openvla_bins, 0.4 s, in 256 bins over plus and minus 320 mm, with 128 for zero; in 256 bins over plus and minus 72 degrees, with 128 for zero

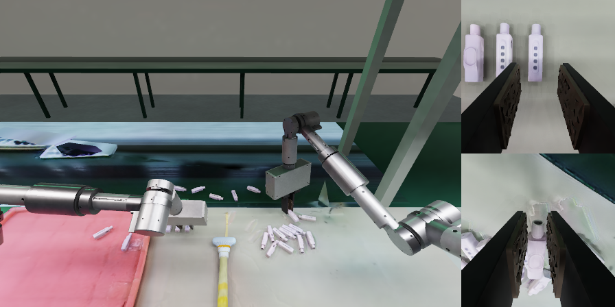R 195 187 753, 8 90 42, 87 -27 41, 13. L -139 223 691, 0 52 85, 100 1 -1, 27. Base. Camera 615, 0 -83 -55

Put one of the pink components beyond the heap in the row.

128 124 126 128 136 134 33 128 125 126 128 128 128 97 128 128 128
